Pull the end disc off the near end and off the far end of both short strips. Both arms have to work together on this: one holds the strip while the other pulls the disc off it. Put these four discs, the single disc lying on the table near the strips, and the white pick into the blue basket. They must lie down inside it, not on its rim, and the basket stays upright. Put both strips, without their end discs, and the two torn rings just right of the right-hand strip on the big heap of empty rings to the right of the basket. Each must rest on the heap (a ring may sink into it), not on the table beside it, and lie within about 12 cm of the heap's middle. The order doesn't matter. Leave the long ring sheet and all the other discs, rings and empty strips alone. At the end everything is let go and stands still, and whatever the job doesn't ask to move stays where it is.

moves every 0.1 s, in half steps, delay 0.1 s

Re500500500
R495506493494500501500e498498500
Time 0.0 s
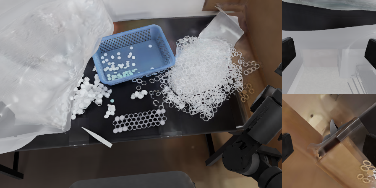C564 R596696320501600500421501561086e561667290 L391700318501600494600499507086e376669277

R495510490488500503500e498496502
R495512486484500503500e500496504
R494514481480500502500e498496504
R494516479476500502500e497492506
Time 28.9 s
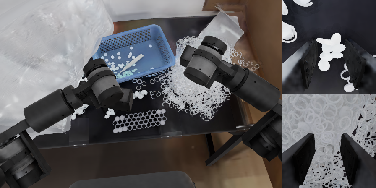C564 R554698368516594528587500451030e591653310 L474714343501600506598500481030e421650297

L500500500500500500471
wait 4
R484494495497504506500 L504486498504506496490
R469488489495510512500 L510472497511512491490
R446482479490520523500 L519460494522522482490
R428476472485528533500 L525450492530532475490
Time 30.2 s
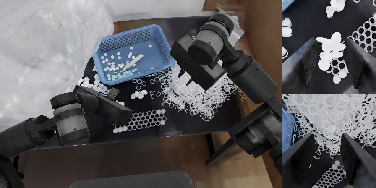C564 R536692361491599512566515426030e583651311 L482700340531589533584490447030e405664290

R435486468462540539500 L537498489546530482490
R437488468459542536500 L537506495541524486490e479566416
R439492468455540534500 L528514502525514492490e506552430
R441494469451538534500e508510497 L519516508510504495490
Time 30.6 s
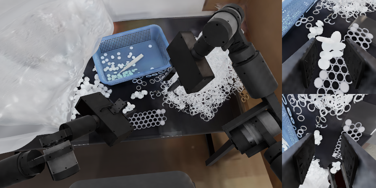C564 R520688353459591490530503405030e580652310 L492699338554566552568503426030e396679274

R441500467447536529500e512510497 L510508505
R441504465445534527500 Le523518472
R447510467450526522500 Le533522467
R452514472458518516505
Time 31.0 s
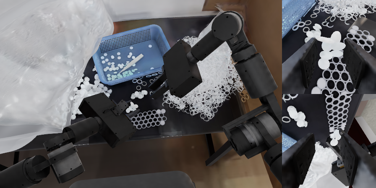C564 R507689346436571472507468405030e581655309 L494700339555563554567505426030e400684268

R464516479477510508500
R475520484492504503500e505508494 Le524512476
R487512493e510504499 Le529514472
R498504498
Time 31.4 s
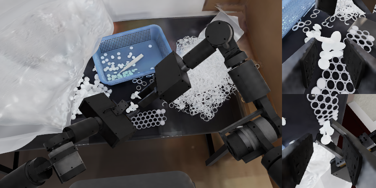C564 R499692341429562466503454411035e579658307 L494700339556563554567505425030e403685264

hold
hold
hold
hold
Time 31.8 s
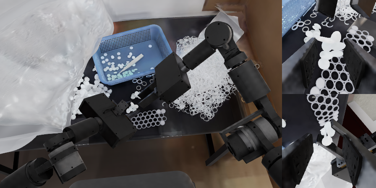C564 R499692341429562466503454411035e580658307 L494700339556563554567504426030e404686264

hold
hold
hold
R490506495502500498495
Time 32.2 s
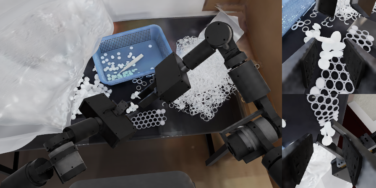C564 R499692341429562466503454411035e580658307 L494700339556563554567504426030e404686263

R481512490502498498495
R483514490502498498493
R485510493502500500493
R486510495500500500493
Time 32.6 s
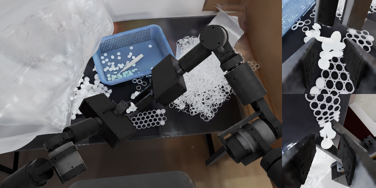C564 R497694340430563467503456410027e579658306 L494700339556563554567504426030e404686263

R490510495500500500493e512498503
R494506497500500500493e516498503
R500502498500500500494
hold
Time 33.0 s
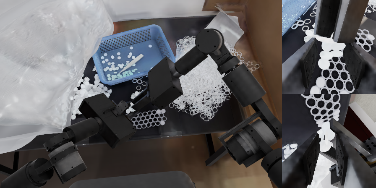C564 R494696339430563466503455411019e579658306 L494700339555564554567505426030e404686263

hold
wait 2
R498502500
R496504502
R498502500500500500484
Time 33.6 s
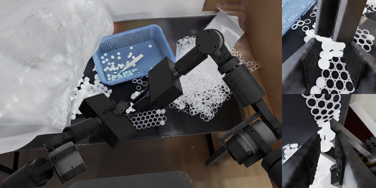C564 R494696339430563467503456410017e579659306 L494700339555564554567505426030e404686263

R498500500500500500484
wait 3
R506498503
R510492505
R514488505
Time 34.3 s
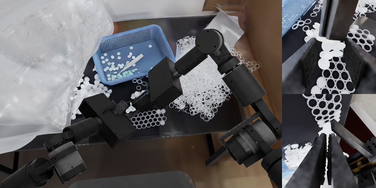C564 R494696339430563467503456410001e579658306 L493700339555564554567505426030e404686263

R517484508e521488512
R515486507e523486514
R513486507
R508492505
